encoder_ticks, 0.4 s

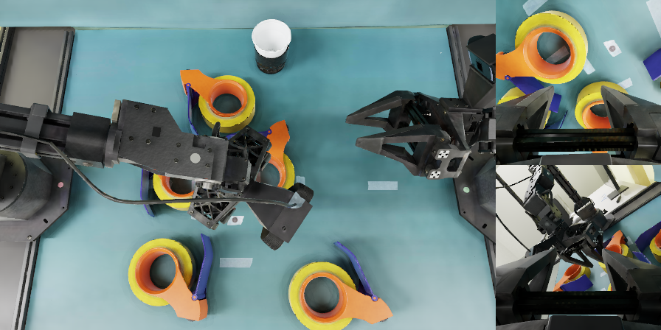R joints -17 -30 72 -23 -46 54, 36 -140 249, 0 100 2, 80 1 -59, 54. L joints -5 16 4 7 67 28, -7 36 120, 11 -7 -99, -82 56 -13, 56. Camera -135 -4 679, 28 4 -96, 1 -100 -4
1852,1709,2863,1788,1527,2658,54,1988,2228,2093,2127,2807,2362,56

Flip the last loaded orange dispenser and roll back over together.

1854,1717,2861,1791,1530,2658,55,1974,1971,2269,2147,2736,2327,57
